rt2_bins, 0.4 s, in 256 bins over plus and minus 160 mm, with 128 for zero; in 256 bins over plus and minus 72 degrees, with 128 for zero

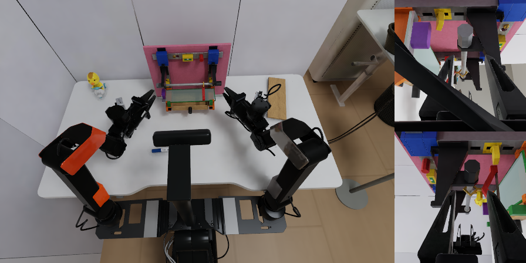R 382 -161 177, 87 49 0, 0 0 -100, 33. L 385 128 179, 86 -51 0, 0 0 100, 33. Camera -147 -32 806, 49 -1 -87, -5 -100 -1

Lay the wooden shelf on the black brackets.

0 151 75 97 85 121 113 1 148 175 143 137 133 115 183
